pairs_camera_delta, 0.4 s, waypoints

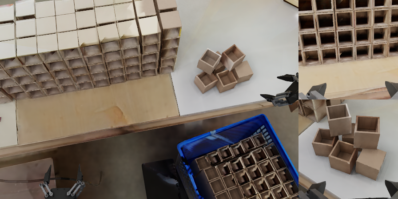R 400 -44 1061, -47 -17 87, 71 -65 25, 90. L -270 212 1024, -4 -80 61, 100 -3 3, 90. Camera 1136, 0 -37 -93

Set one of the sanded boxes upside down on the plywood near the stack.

R: position x=-59 y=-84 z=+55 rotation rx=-6.7 ry=+7.3 rz=+2.4 | L: position x=+14 y=-56 z=-4 rotation rx=+1.0 ry=+10.7 rz=+23.9
